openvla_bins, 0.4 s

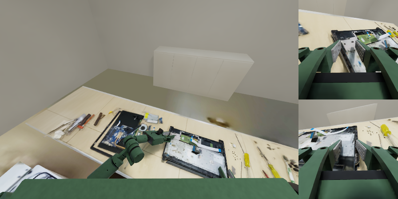R 425 403 568, 17 -33 93, 96 26 -8, 40. L 152 255 732, 75 14 65, 61 25 -75, 40. Base. Camera 724, -1 -75 -66

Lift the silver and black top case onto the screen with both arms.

127 127 129 128 130 128 125 131 129 127 127 128 128 126 128 128 128
